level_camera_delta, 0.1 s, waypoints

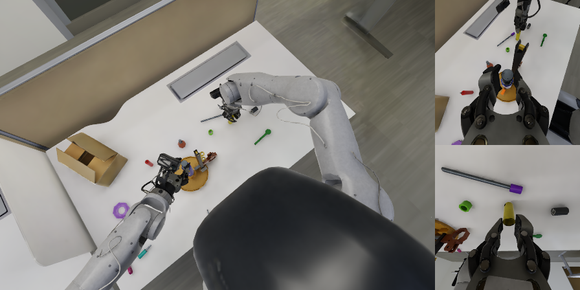R 67 939 439, -1 100 1, 84 0 55, 25. L -125 774 167, 35 49 80, 92 0 -40, 24. Camera 1007, 0 95 30, 100 0 0

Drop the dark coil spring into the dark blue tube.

R500500500500500500482 L498514498498499500483
